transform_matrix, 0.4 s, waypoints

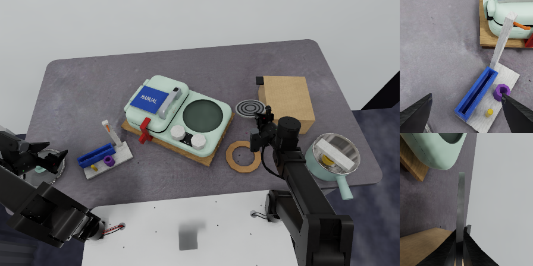R 316 -282 151, 91 23 -34, 33 9 94, 6. L 222 387 199, 69 -38 -61, -48 -88 0, 71. Camera -146 -44 865, 50 -3 -87, -9 -100 -1
right matrix: -0.250 0.332 0.910 0.316 0.968 0.089 0.234 -0.282 -0.003 0.939 -0.344 0.151; gripper: 0.006
left matrix: 0.539 -0.478 0.694 0.222 -0.295 -0.878 -0.376 0.387 0.789 -0.002 -0.615 0.199; gripper: 0.071

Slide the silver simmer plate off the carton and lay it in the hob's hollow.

right matrix: -0.640 0.280 0.716 0.339 0.768 0.241 0.593 -0.156 -0.007 0.929 -0.369 0.160; gripper: 0.000
left matrix: 0.540 -0.477 0.694 0.222 -0.295 -0.879 -0.374 0.388 0.788 -0.003 -0.615 0.199; gripper: 0.072
